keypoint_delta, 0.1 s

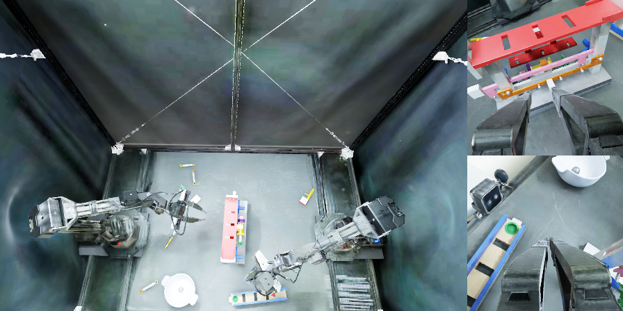R 75 1114 34, -75 58 -31, -53 -25 81, 0. L -92 1051 262, 91 38 -18, -29 25 -93, 20. Camera 1244, 2 89 45, 100 -2 0

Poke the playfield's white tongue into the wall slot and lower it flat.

R498501487515515495511512490 L500500500501499504498501496
